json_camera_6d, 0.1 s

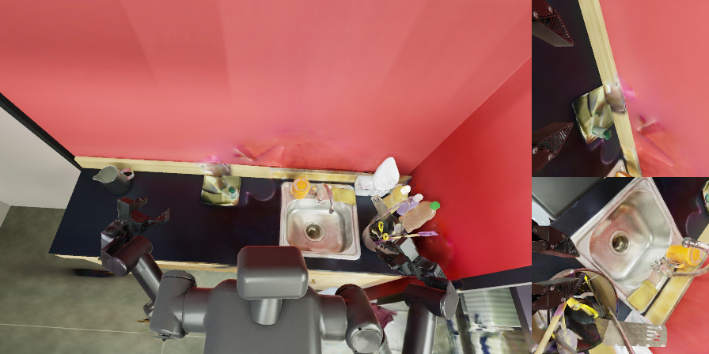R 474 292 1136, -28 -11 95, 78 -61 16, 31. L -429 108 1130, 33 -40 85, 91 38 -17, 103. Camera 1313, 2 -45 -89
{"right": {"position": [0.474, 0.292, 1.136], "rotation": [-0.563, -0.786, -0.255, 0.777, -0.609, 0.162], "gripper": 0.031}, "left": {"position": [-0.429, 0.108, 1.130], "rotation": [0.258, -0.830, -0.494, 0.907, 0.385, -0.172], "gripper": 0.103}}

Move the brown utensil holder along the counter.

{"right": {"position": [0.487, 0.297, 1.139], "rotation": [-0.644, -0.706, -0.296, 0.677, -0.705, 0.209], "gripper": 0.030}, "left": {"position": [-0.429, 0.108, 1.130], "rotation": [0.258, -0.830, -0.494, 0.907, 0.385, -0.172], "gripper": 0.103}}
